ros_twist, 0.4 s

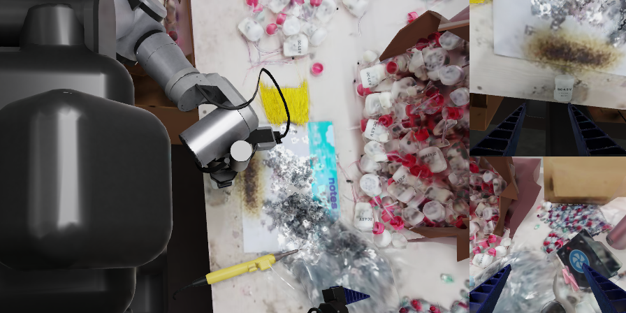R 449 -218 175, 82 13 -55, 16 -99 1, 103. L 182 115 62, 0 -1 -100, 18 -98 1, 61. Camera 207 -105 1261, 1 19 -98, 100 -5 0

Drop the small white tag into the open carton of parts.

right_twist: {linear: {x: 0.000, y: 0.000, z: 0.000}, angular: {x: 0.00, y: 0.00, z: 0.00}}
right_gripper: {position: 0.103}
left_twist: {linear: {x: 0.016, y: -0.040, z: -0.010}, angular: {x: 0.00, y: 0.00, z: 0.01}}
left_gripper: {position: 0.062}
